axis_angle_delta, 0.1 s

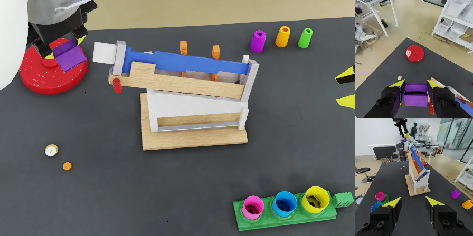R 595 -274 226, 19 77 -61, 97 -24 0, 46. L 654 232 323, 34 14 -93, 53 -84 7, 43. Camera 182 68 842, 52 -3 -85, -7 -100 0

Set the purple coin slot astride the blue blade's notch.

right position: 0.0 0.0 0.0; rotation: 0.28 0.18 -0.94 0.1; gripper: 4.6
left position: 1.3 -4.2 4.6; rotation: 0.52 -0.64 -0.57 15.7; gripper: 3.1
